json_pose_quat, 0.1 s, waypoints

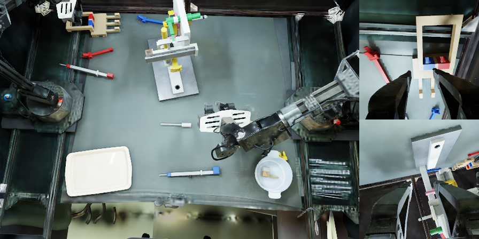R -26 -89 160, 63 29 -72, -20 96 20, 31. L 316 392 100, 0 0 -100, 100 10 0, 31. Camera -303 -5 972, 27 2 -96, 4 -100 -1
{"right": {"position": [-0.026, -0.089, 0.160], "rotation": [0.347, -0.059, 0.927, 0.132], "gripper": 0.031}, "left": {"position": [0.316, 0.392, 0.100], "rotation": [0.001, -0.671, -0.741, -0.001], "gripper": 0.031}}

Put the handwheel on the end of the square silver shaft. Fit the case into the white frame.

{"right": {"position": [-0.046, -0.105, 0.143], "rotation": [0.357, -0.123, 0.924, 0.055]}, "left": {"position": [0.317, 0.392, 0.100], "rotation": [0.000, -0.674, -0.739, 0.000]}}
